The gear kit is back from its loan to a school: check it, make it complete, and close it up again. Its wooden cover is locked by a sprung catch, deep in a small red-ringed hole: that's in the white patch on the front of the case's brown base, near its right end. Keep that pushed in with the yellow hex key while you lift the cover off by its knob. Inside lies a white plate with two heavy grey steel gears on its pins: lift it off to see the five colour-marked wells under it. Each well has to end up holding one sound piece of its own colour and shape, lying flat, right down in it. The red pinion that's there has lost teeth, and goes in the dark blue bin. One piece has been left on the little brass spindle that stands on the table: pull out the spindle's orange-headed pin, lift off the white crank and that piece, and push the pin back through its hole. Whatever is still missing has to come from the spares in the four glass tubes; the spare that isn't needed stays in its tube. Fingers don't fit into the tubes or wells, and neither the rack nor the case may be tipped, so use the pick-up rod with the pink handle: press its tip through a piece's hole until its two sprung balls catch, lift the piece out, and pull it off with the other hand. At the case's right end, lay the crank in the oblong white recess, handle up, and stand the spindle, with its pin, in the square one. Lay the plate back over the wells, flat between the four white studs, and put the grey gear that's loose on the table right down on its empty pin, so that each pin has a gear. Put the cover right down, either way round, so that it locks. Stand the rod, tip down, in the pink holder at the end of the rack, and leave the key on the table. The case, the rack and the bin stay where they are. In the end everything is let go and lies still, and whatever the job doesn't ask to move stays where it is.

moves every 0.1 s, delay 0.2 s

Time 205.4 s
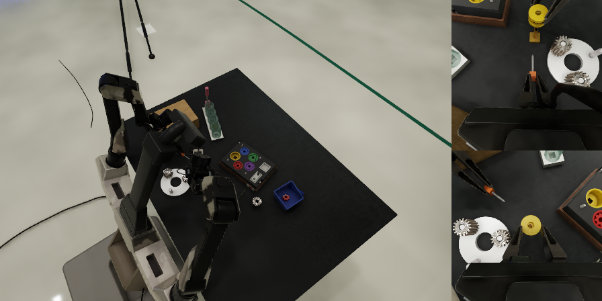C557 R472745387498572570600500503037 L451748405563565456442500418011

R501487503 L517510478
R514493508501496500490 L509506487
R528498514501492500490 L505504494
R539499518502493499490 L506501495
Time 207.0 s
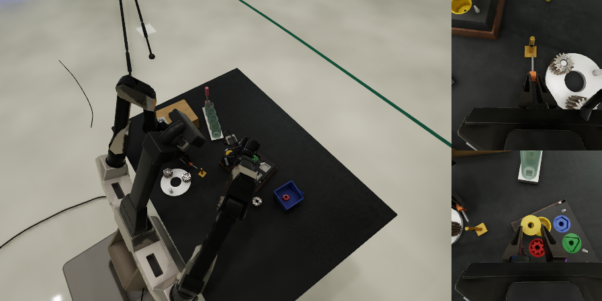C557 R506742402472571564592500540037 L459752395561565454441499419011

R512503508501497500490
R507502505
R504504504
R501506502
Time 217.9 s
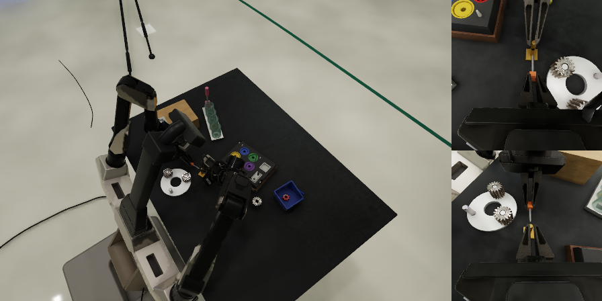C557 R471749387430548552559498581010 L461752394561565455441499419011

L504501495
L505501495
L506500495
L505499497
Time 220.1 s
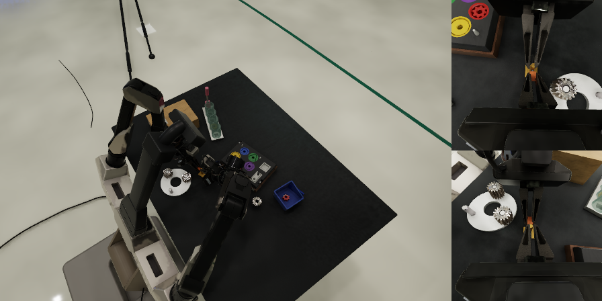C557 R472749387430548553559499580010 L470751388562564455441499419011

hold
hold
L500500499500500501516
L500500499500500501516
L500500500500500500511
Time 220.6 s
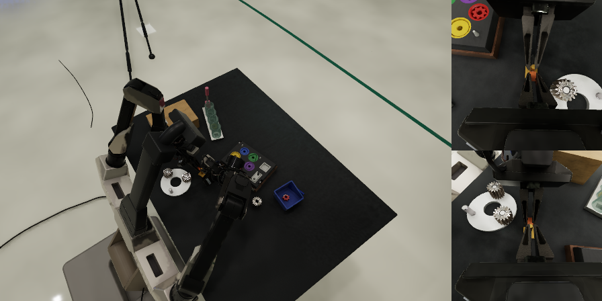C557 R472749387430548553559499580010 L470751388561565455441499419013

hold
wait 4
R500492501 L489497509
R500485501 L477495519501501499500
R499485501 L481495518
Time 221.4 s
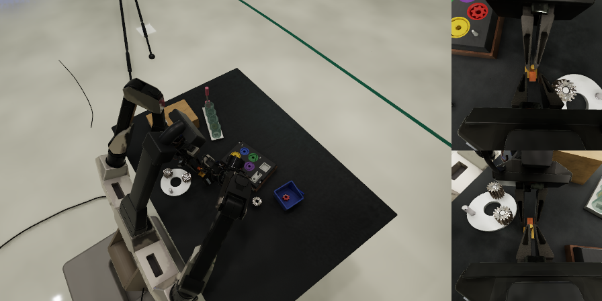C557 R472749387430549553559499580010 L470752387561565454441498419026

R509481502502508502492 L488492520501490499526
R521477503503516502492 L490489523500482499526
R528474502504519501492 L487487526500480498514
R526469503505518501492 L487486526501481497500
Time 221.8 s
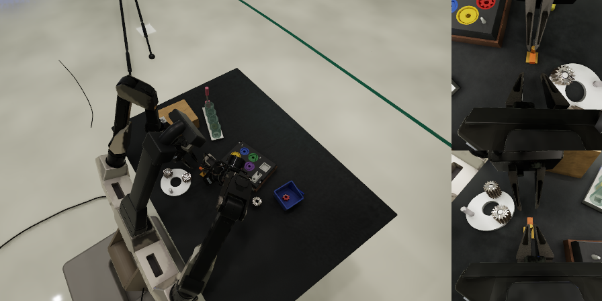C557 R475748387435552556566502575010 L463750394564565459447499415044

R525468503505517501492 L487486526501481498500
R525468503506517501492 L487486525500481498500
R526469503506517501492 L488485524500482497500
R524470503505517501492 L487486524501482498500
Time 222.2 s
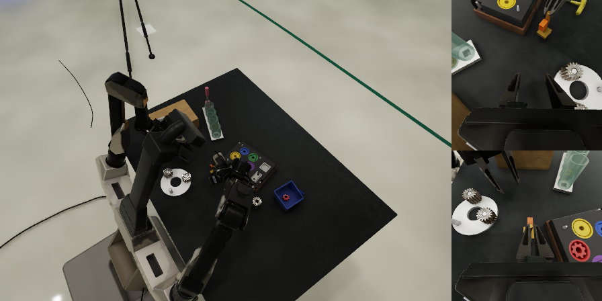C557 R488743387454553572585501553010 L459745405574564480473501404051

R525471503505517501492 L487486525501481498500
R524471503506517501492 L487486523500482498500
R525473503506517500492 L487486523500482498500
R525475503505516500492 L488485524500481497500
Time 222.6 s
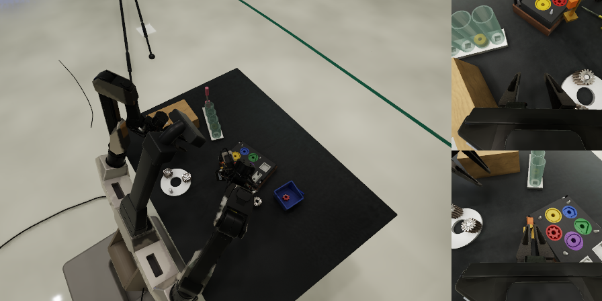C557 R500737388476552582596501528010 L454741416578563503501502400051

R525478504505517501492 L489485523500482497500
R526479504505517501492 L488486523500482498500
R525482505505516501492 L488486524500482498500
R526485506505516500492 L489484524501482497500
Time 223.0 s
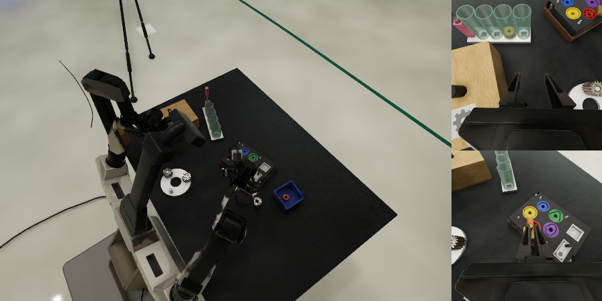C557 R512734388500552585600500500010 L449736426575562524529503404051

R527487506505516500492 L488485525501481498500
R527489506505517501492 L488486525500481498500
R526491506505517501492 L489488525501481498500
R526491507505516500492 L488489526501480498500
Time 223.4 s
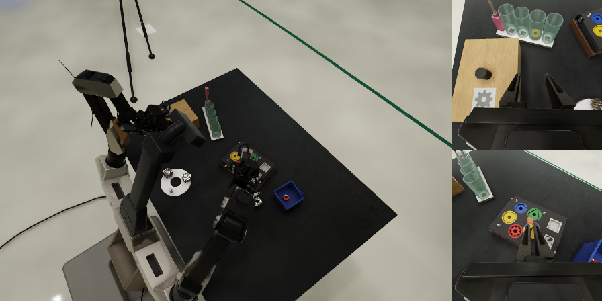C557 R526733388524551582596500472010 L444732436566560544553503416051

R527491507504516500492 L488494525501480499500
R527492507504516500492 L487496526501480499500
R526493507504516500492 L487500526501481500500
R525494507504515501492 L487501526501481500500
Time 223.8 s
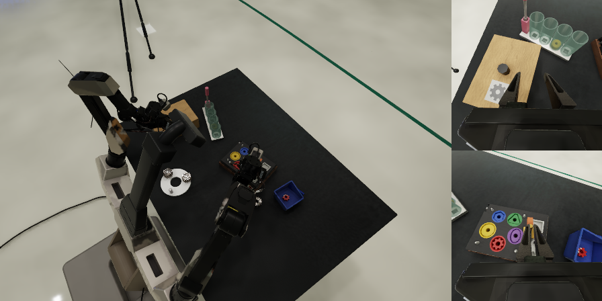C557 R538734387546551573585499447010 L439728446553558561575501434051

R514493508504508501492 L491502516501488501500
R502497508504500500492 L492504514501489501500
R495501507504497501492 L491505516500487500500
R495501506504498501492 L491506517501488501500
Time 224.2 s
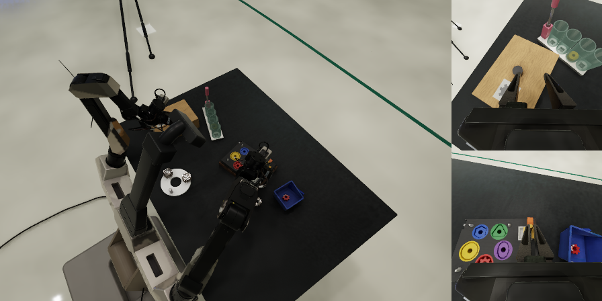C557 R548736388559551562573499432010 L435728454540557572587500451051

R495497506504498501492 L495503510501493501500
R495492506504497501492 L496504507500494500500
R495491506504497500492 L496503508500494500500
R495490506504497500492 L495504509501494501500
